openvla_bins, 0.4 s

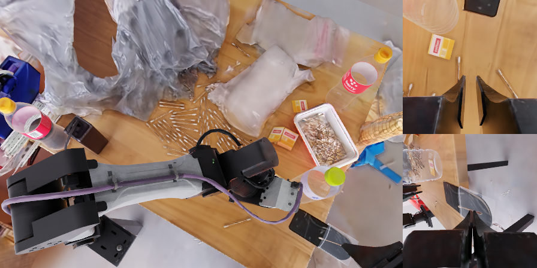R 354 270 687, -38 -52 76, 50 58 65, 0. L 133 147 694, 65 44 62, -33 90 -29, 16. Camera 758, 0 -31 -95

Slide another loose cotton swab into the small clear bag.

128 128 128 127 127 127 0 113 116 144 121 131 129 50
